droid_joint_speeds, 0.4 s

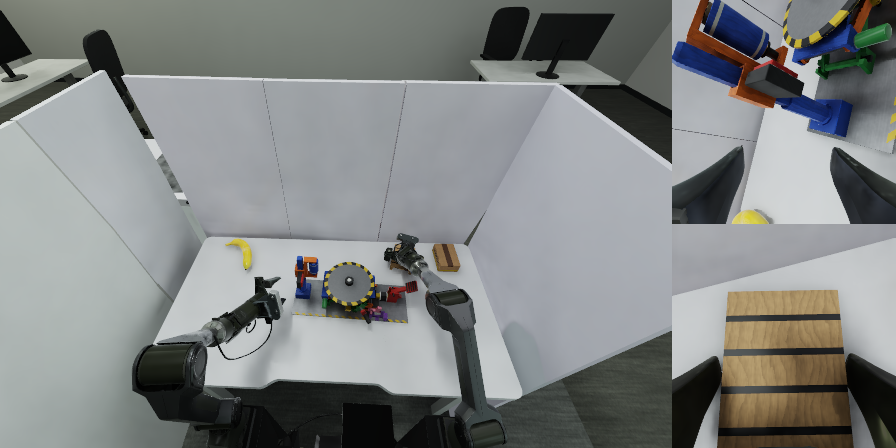R joints 15 144 -109 -32 33 51, 588 -221 17, 55 -14 -82, -25 -97 0, 99. L joints 6 86 -23 49 -40 38, 345 233 145, 80 -40 -45, -56 -22 -80, 69. Camera -95 19 944, 68 4 -73, 5 -100 0

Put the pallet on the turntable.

[0.00, -0.05, -0.02, 0.05, 0.06, -0.06, 0.24, 0.00, 0.00, 0.00, 0.00, 0.00, 0.00, 0.30]
